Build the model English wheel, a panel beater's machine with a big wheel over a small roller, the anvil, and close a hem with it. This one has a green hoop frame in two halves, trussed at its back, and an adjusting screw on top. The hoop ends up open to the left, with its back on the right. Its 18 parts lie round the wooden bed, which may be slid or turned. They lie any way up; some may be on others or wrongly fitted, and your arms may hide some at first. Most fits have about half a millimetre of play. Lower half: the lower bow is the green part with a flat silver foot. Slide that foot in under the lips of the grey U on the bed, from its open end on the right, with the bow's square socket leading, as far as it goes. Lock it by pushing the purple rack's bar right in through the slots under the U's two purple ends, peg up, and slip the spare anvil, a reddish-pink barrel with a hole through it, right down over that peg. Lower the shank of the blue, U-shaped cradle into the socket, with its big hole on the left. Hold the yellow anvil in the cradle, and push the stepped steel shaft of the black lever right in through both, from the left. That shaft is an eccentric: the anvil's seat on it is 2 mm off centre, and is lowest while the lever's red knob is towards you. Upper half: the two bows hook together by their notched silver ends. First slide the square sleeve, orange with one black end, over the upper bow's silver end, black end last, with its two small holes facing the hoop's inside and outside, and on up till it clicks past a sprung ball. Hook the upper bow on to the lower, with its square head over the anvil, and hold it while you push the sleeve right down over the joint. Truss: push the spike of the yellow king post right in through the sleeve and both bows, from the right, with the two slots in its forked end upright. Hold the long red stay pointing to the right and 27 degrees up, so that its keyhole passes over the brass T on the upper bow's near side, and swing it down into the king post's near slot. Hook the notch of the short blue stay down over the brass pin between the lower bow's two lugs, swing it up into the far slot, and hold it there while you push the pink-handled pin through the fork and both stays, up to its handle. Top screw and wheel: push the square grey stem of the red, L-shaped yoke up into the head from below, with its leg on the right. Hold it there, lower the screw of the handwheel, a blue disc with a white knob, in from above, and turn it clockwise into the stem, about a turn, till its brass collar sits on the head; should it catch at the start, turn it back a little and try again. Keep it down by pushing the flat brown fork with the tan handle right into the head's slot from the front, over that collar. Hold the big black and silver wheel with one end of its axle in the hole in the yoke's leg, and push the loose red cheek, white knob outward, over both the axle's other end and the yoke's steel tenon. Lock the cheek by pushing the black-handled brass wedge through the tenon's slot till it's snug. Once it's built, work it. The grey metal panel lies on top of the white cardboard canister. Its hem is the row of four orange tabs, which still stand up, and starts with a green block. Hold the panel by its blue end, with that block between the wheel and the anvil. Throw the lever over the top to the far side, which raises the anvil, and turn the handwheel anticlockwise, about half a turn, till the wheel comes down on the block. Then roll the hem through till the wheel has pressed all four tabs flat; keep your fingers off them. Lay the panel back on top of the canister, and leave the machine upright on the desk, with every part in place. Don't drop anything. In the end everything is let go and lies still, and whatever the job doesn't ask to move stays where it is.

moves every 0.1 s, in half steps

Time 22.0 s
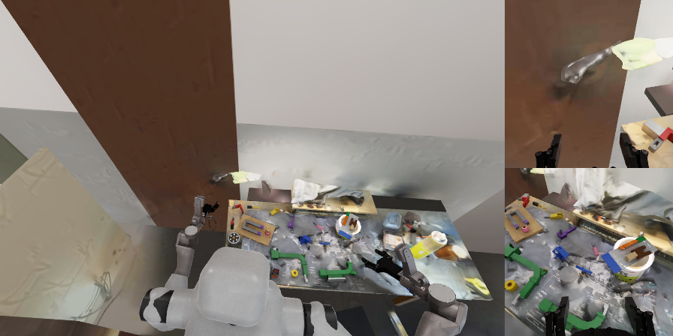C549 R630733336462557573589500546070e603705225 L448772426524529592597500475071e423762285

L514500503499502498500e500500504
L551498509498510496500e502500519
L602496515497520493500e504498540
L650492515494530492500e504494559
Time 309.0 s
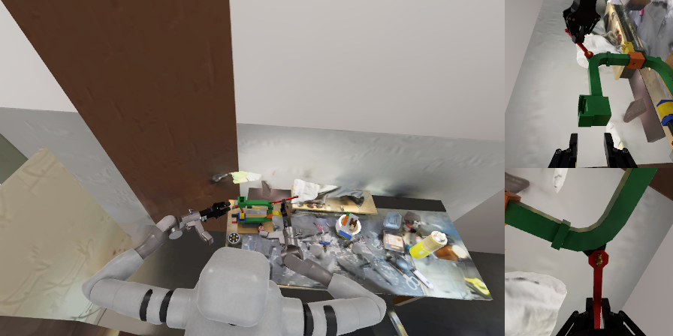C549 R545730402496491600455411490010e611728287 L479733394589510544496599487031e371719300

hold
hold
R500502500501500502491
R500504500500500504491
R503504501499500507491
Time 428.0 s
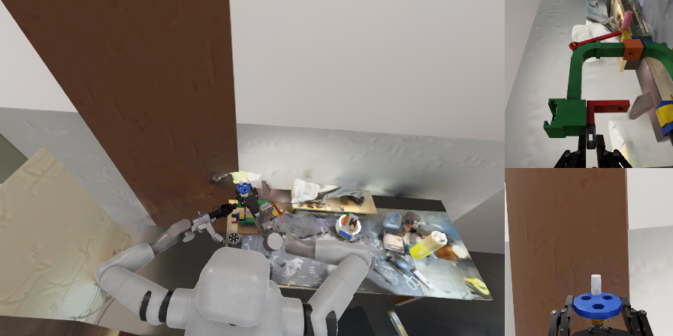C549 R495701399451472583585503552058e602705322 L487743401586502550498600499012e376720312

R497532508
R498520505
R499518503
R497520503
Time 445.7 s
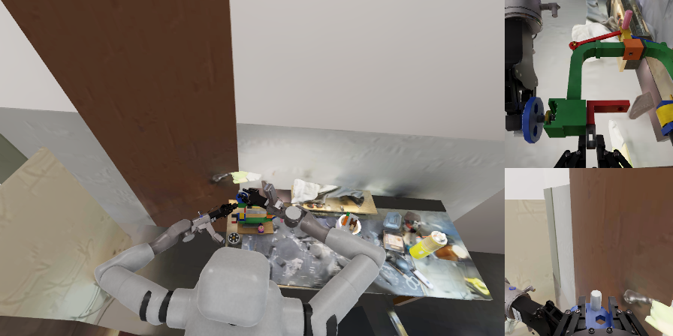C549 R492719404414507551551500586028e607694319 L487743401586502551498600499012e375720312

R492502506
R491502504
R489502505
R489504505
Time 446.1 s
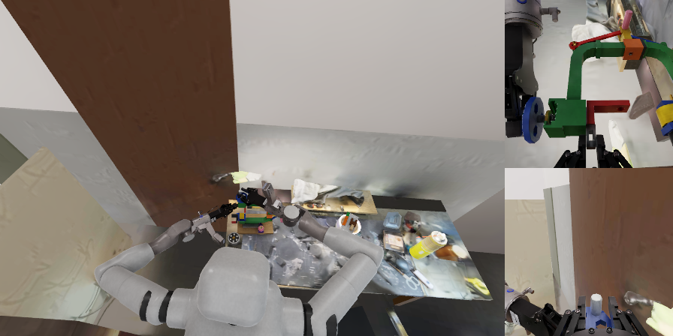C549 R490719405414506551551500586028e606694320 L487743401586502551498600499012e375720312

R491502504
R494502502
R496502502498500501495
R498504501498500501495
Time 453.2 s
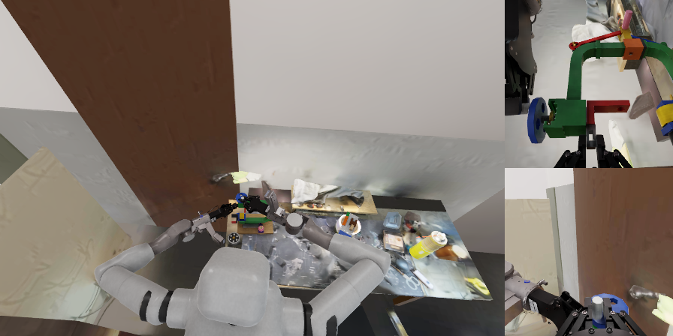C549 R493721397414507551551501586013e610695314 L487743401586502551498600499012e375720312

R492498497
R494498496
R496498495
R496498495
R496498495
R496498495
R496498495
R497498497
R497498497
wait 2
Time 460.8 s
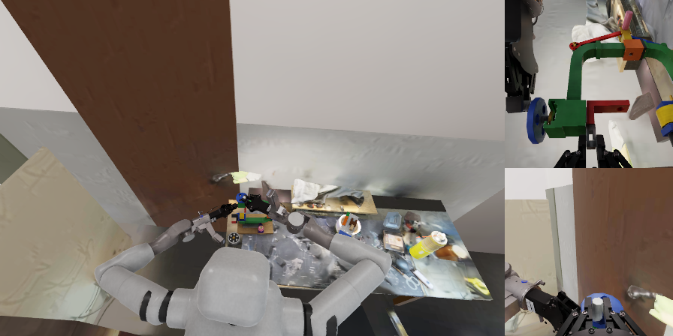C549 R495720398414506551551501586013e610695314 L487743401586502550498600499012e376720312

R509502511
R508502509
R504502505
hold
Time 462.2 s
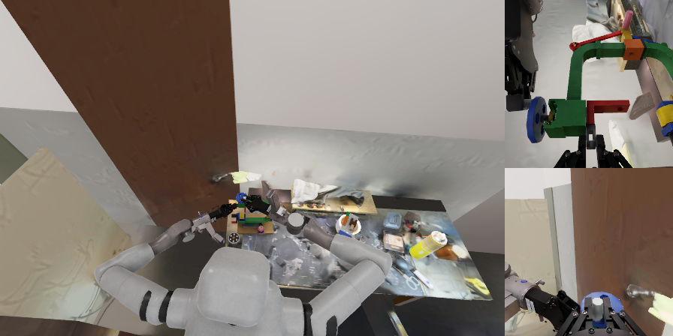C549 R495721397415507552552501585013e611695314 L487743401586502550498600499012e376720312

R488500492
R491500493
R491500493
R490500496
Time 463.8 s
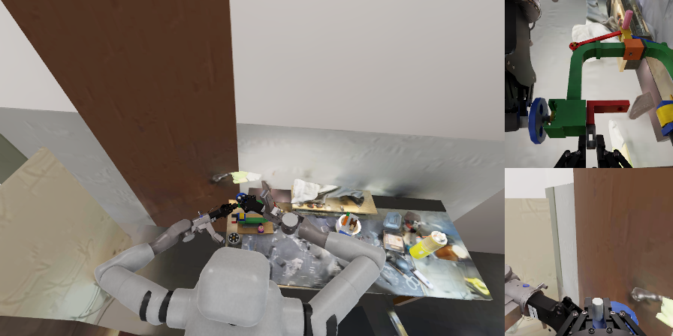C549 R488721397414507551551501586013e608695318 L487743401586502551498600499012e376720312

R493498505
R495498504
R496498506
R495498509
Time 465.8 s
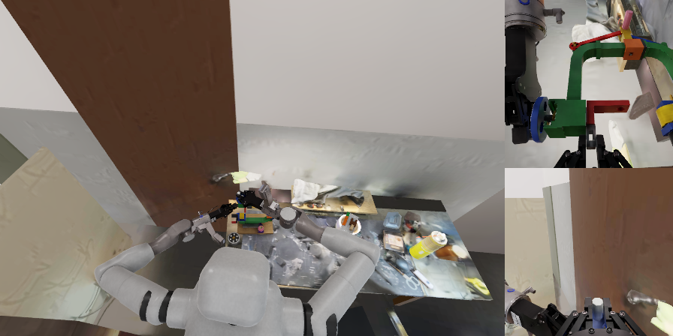C549 R487722405414507551552500586013e604696322 L487743401586502550498600499012e376720312

hold
R502500504
R504500505
R506500504
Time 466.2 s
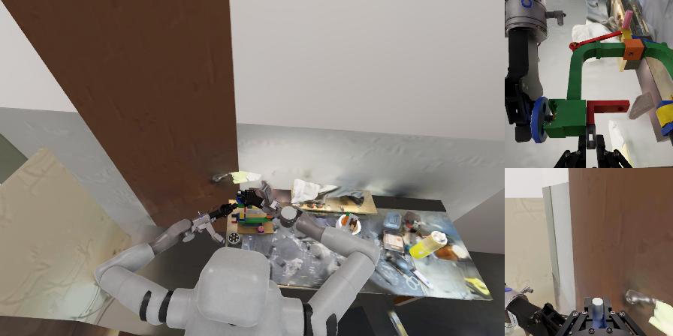C549 R488722406414507551551500586013e604696322 L487743401586502550498600499012e376720312

R506500504
R503500503
R505498502
R507498501
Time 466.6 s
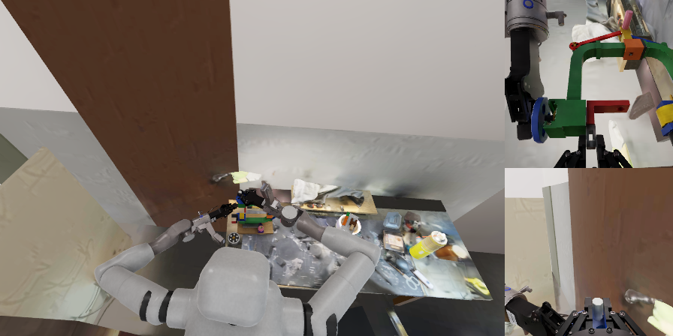C549 R489722406414507551551501586013e604696321 L487743401586502550498600499012e376720312

R510498502
R510498502
R505498502
hold
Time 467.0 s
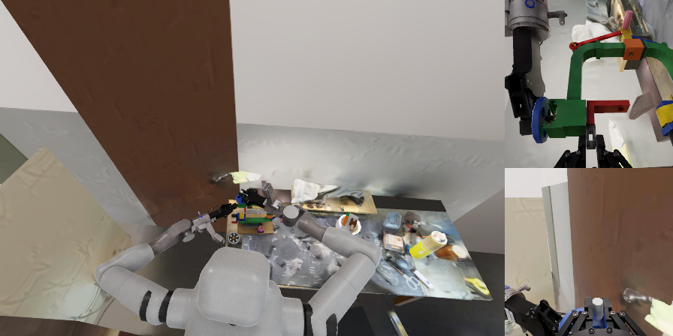C549 R491722407414507551551501586013e605696321 L487743401586502550498600499012e376720312

hold
hold
hold
R500498500501500502514
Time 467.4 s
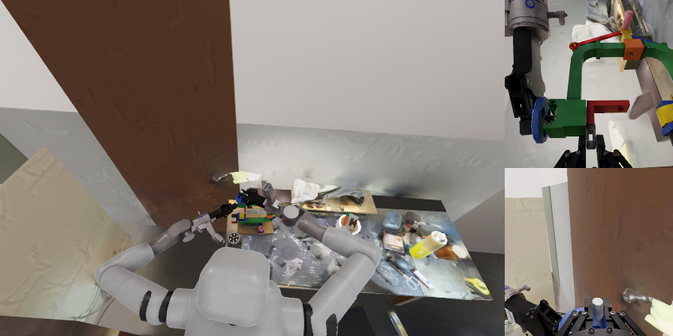C549 R491722407414507551551501586014e605696321 L487743401586502550498600499012e376720312

R500498500501500502505
hold
hold
hold
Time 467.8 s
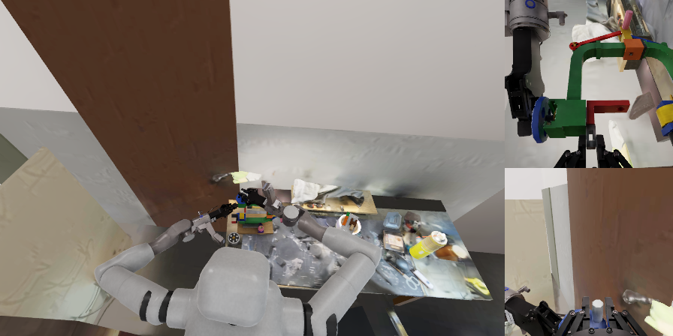C549 R491722407414506551551501586019e605696321 L487743401586502550498600499012e376720312

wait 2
R499502498499500498506
R499502498499500498506
R499498498500500500505
hold
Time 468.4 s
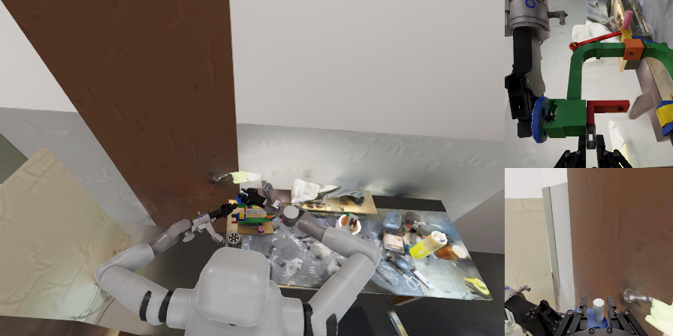C549 R491722407414507551551501586024e605696321 L487743401586502550498600499012e376720312

hold
hold
R506498498
R509496496
R512496493
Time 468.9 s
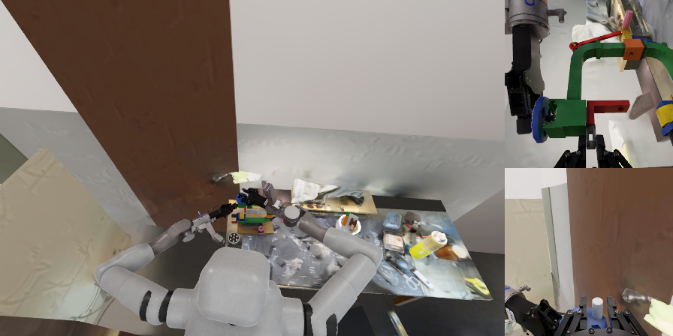C549 R492721406414506551552501586024e606696320 L487743401586502550498600499012e376720312

R511496491
R512496493
R510498493
R508498494
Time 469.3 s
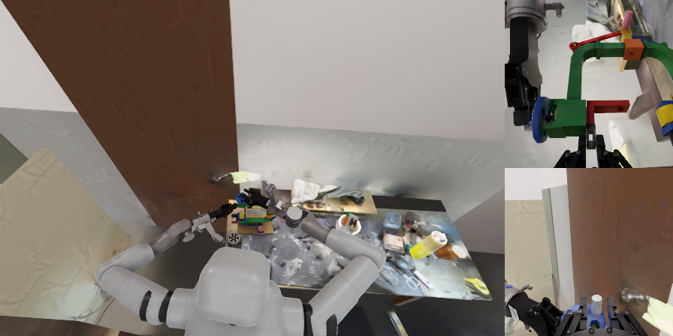C549 R494720405414506551552501586024e608695318 L487743401586502550498600499012e376720312

R504500494
R505500496
R507500495
R508498494
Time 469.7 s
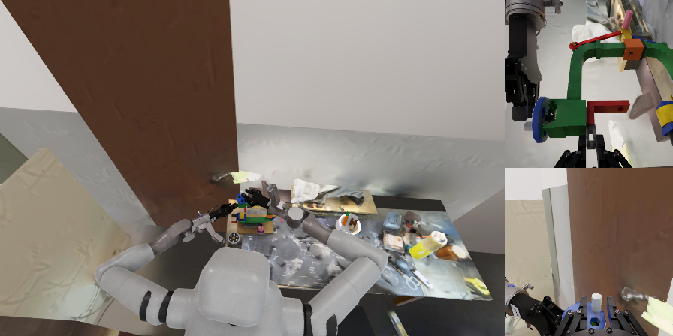C549 R495720404414506551552501586024e608695317 L487743401586502550498600499012e376720312

R508498492
R508500494
R508500494
R508500494
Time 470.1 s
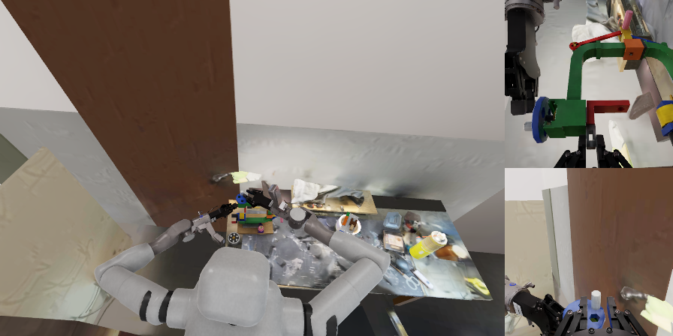C549 R497719403414506551552501586024e610695315 L487743401586502550498600499012e376720312

R506498493
R507498495
R507498495
R505500496
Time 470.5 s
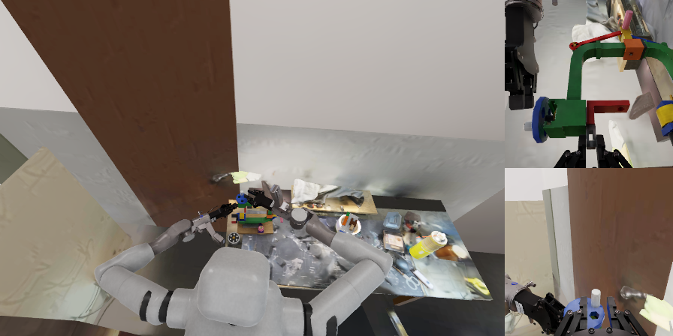C549 R499719402415506551552501586024e611694314 L487743401586502550498600499012e376720312

hold
hold
hold
L500500500500500500514
L500502500
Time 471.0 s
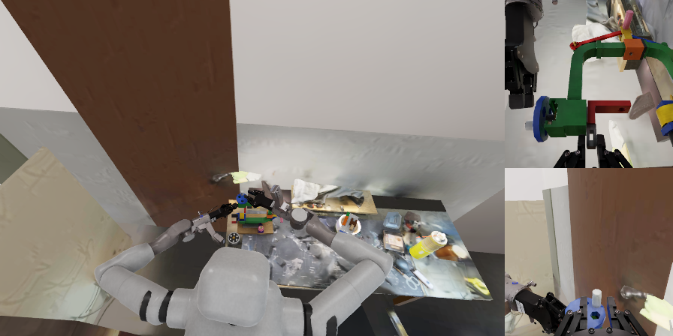C549 R499719402414506551552501586024e611694313 L487743401586502550498600499018e375719312

L499502498500500500508
L497502497
L497504497
L499504498
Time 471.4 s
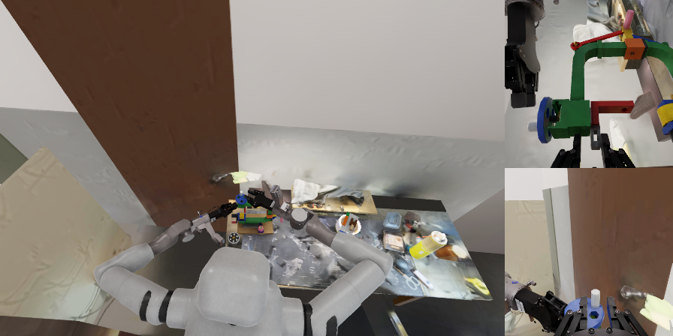C549 R499719402414506551551501586024e611694313 L486742401586501551499600500023e375719312

L493504494
L485504491
L482504488
L484504487
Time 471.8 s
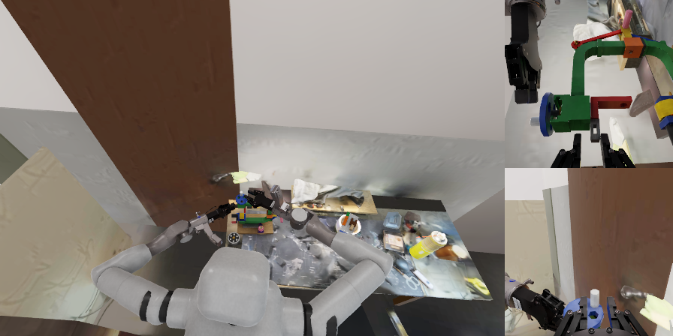C549 R499719402414506551551501586024e611694313 L484742399586501551499600500023e374718310

L486506488
L489506489
L489508489
L486508488
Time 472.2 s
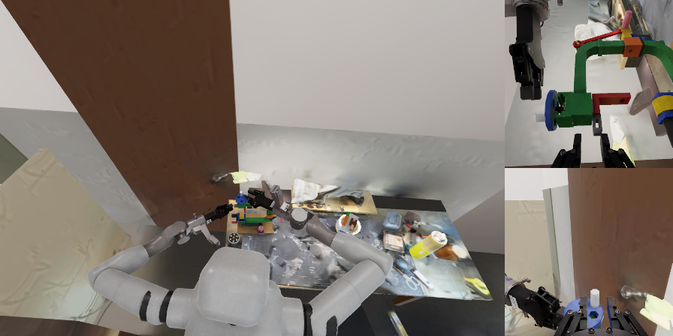C549 R499719402414506551551501586024e611694313 L481742398586501551499600500023e372716308

L490508491
L495508493
L500508496
L500508496
L500508496
L500508496
L501508497
L501508497
L501506497
L501506497
L501506497
L501508497
L501508497
L501506497
L499506498
L499506498
L500506500
L500506500
L499506498
L499506498
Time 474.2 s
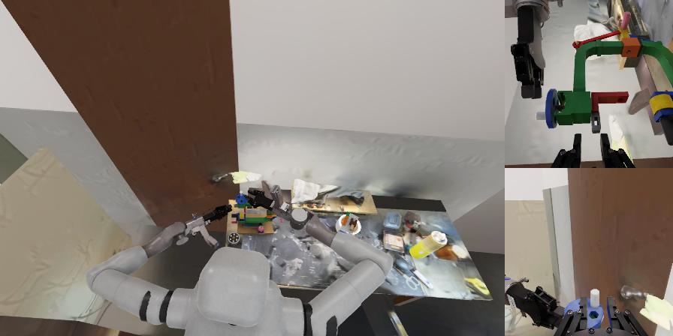C549 R499719402414506551551501586024e611694313 L480742397586501551499600500022e372715308

L500504500
L500504500
L500504500
L500504500
L500504500
L500504500
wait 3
R503498503504500498500e500498500
R516494506512496493500e503492497
R535490511522494486500e507482491
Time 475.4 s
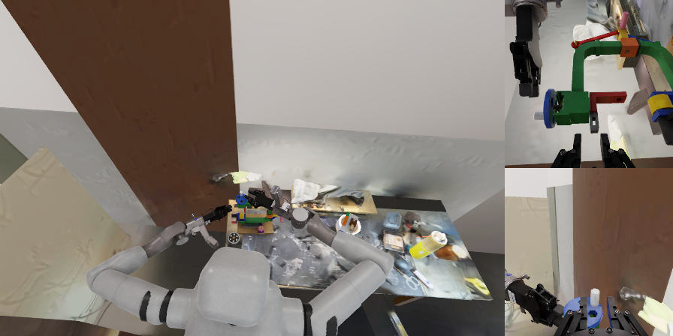C549 R500718402413507549549493587024e611693313 L480743397586502551498600499022e372715308

R555488516530494479500e513474484
R572492515535492470500e514468477
R589496514540488461500e516466471
R608506513541486452500e516464467
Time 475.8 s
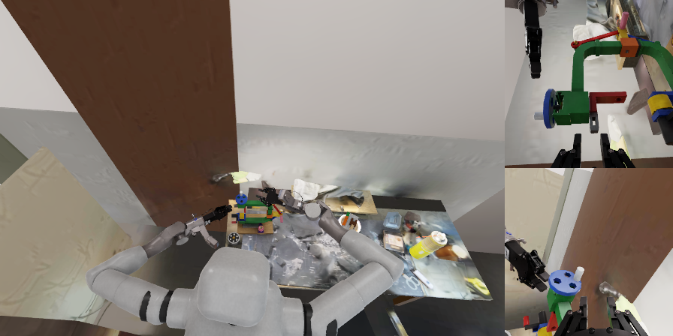C549 R515719403411516543534460585024e614687308 L480743397586502551498600499022e372716308

R628518509537488445500e517464462
R648530506531488441500e517466458
R666540501525488437500e516470456
R686546497520492435500e515476454
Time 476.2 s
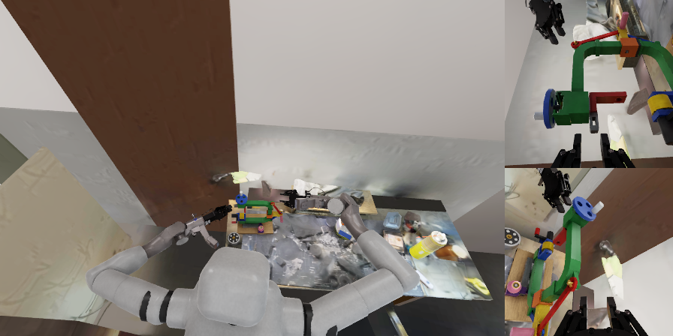C549 R545728402421547539499435576024e617681300 L480743397586502551498600499022e372716308

R696548486514494435500e515480452
R698544479506498439500e512484456
R691538473500502444500e511490460
R673530468497502451500e509494466
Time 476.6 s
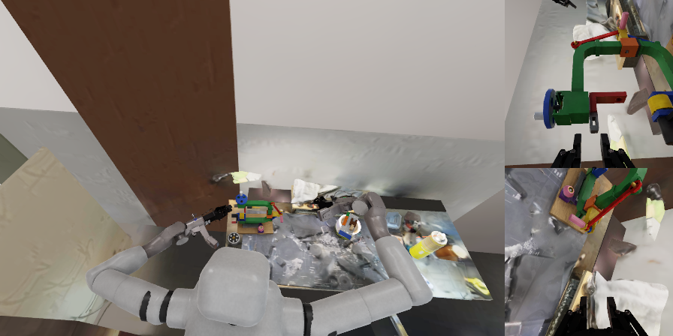C549 R585739396447576538468441574024e620678292 L480743397586502551498600499022e372716308

R645522469497504462500e506496473
R608514473495504474500e504498479
R564506481497502484500e502500488
R526500495499502494500e500500496
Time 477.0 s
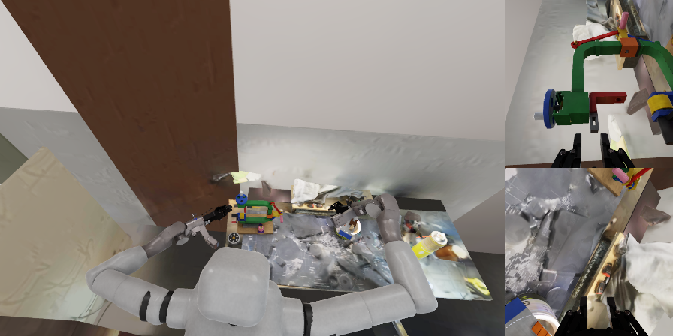C549 R604742391462585537459449576024e621678288 L480743397586502551498600499022e372716308

R504498500
hold
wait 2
R506504499500498496500e499500503
R521516493498490486500e498498505
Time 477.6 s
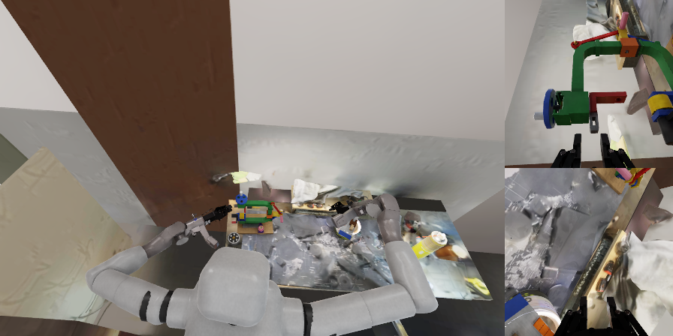C549 R606743390465586536457451576024e621677288 L480743397586502551498600499022e372716308

R542530486497482473500e498498510
R561540480492476462500e496496515
R573542473490472456500e494496518
R583538469487468455500e494496518
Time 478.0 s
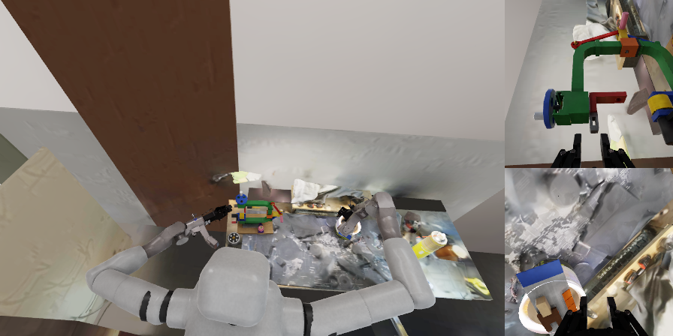C549 R619751385485595526431471567024e620677291 L480743397586502551498600499022e372716308

R583532465482470458500e494496518
R575524468482476462500e494496518
R560514477485480470500e495498513
R537508484490488482500e497500508
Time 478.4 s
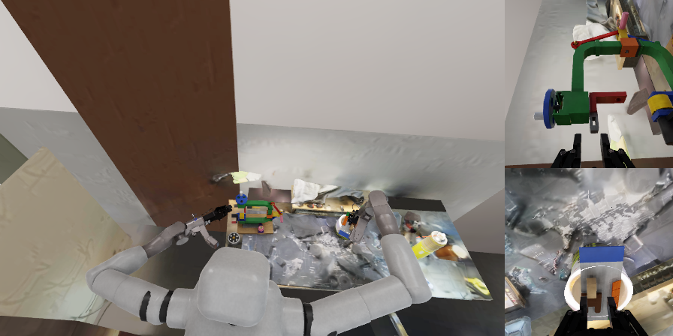C549 R634755379506599514417498556024e619676294 L480743397586502551498600499022e372716308

R513502495498496494500e499500503
hold
hold
hold
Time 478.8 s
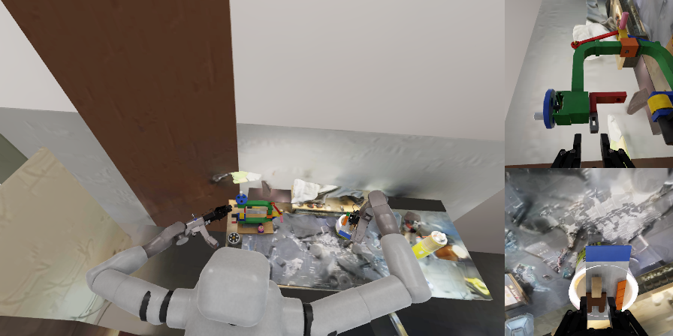C549 R635755379508599513416499555024e619676294 L480743397586502551498600499022e372716308

hold
R500512500497500497505
R499522503496500495505
R499528503
R501528502e501524508
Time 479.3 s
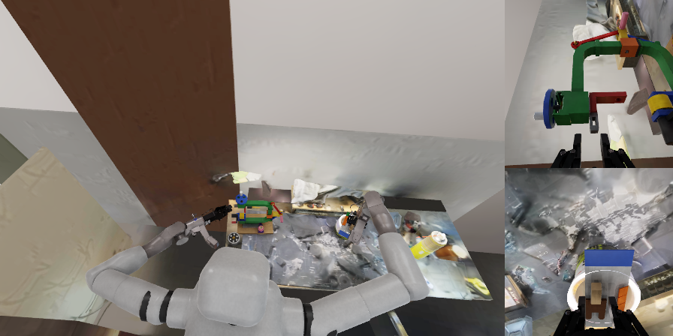C549 R635759380510599512416502555028e618677296 L480743397586502551498600499022e372716308

R503518501e502526506
R500518500
R502520499
R503518501
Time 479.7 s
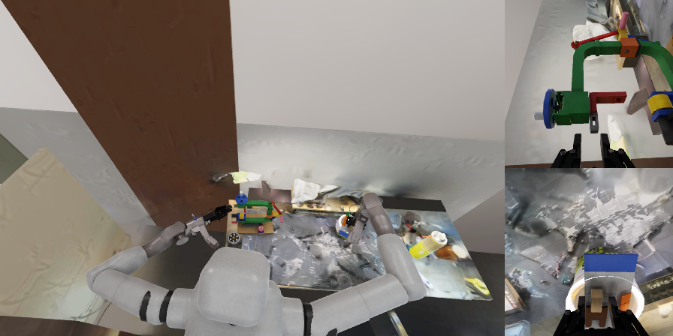C549 R635763380510599512416502555028e619680296 L480743397586502551498600499022e372716308

R503510501497500499493
R501504502497500499493
R500504500500500500487
R501506497500500500491e503510497
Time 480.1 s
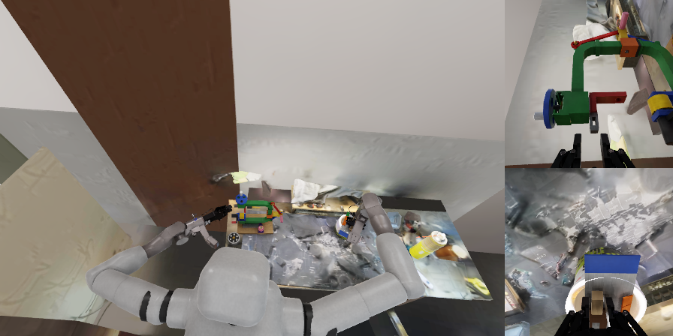C549 R635763380510599511416503555017e618680297 L480743397586502551498600499022e372716308

R499504498500500500480
R498502501500500500484
R498502501498500501487
R500502500498500501487
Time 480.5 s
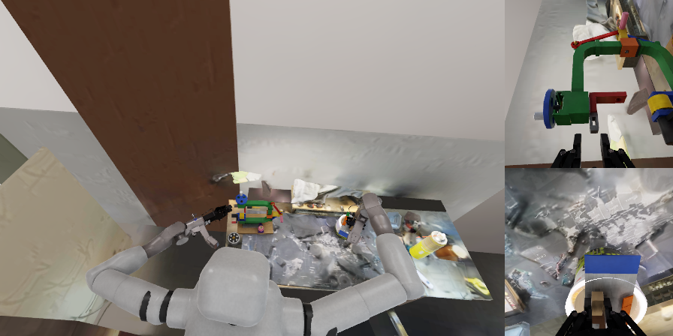C549 R635764380510599511416503555014e619681297 L480743397586502551498600499022e372716308

R499502498500500500487
R499498498
R499494498
R500482500
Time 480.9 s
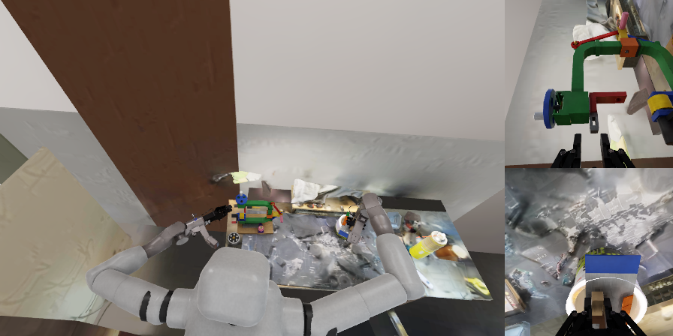C549 R635763380510599511416503555014e619681297 L480743397586502551498600499022e372716308

R498470501
R499466503
R499466503
R499480503
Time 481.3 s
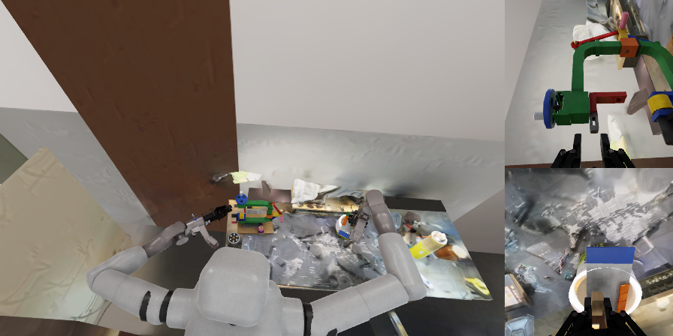C549 R635757380510599511417503555014e619679296 L480743397586502551498600499022e372715308

R499492503
hold
hold
L488500512496498502500e498496501
L464496537493498503500e496490502
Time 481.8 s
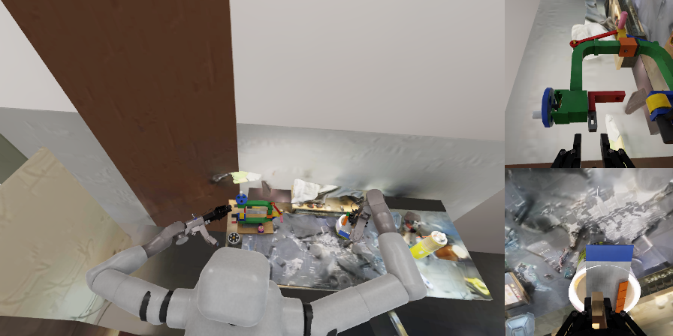C549 R635757380510599511417503555014e619679296 L479743398586504550498600497022e372715308

L454492546493496505500e496490502
L469490530e498494501
L491494508
L496498502
